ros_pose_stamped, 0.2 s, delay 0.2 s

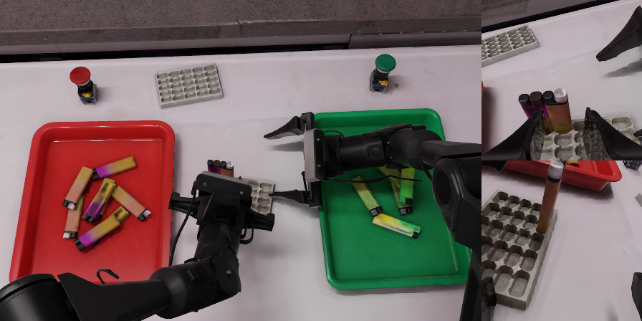R 386 -80 33, 12 88 -46, 97 0 24, 100. L 332 2 90, 86 -14 -50, -24 -96 -13, 30. Camera -2 0 871, 43 -2 -90, -6 -100 0
right_pose: {position: {x: 0.3857, y: -0.0800, z: 0.0333}, orientation: {x: -0.560, y: -0.646, z: -0.433, w: 0.285}}
right_gripper: {position: 0.0996}
left_pose: {position: {x: 0.3321, y: 0.0022, z: 0.0898}, orientation: {x: 0.855, y: -0.137, z: 0.501, w: 0.003}}
left_gripper: {position: 0.0302}

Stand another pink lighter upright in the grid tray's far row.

right_pose: {position: {x: 0.3848, y: -0.0826, z: 0.0286}, orientation: {x: -0.566, y: -0.650, z: -0.423, w: 0.281}}
right_gripper: {position: 0.0997}
left_pose: {position: {x: 0.3088, y: 0.0196, z: 0.1056}, orientation: {x: 0.880, y: -0.064, z: 0.459, w: 0.102}}
left_gripper: {position: 0.0295}
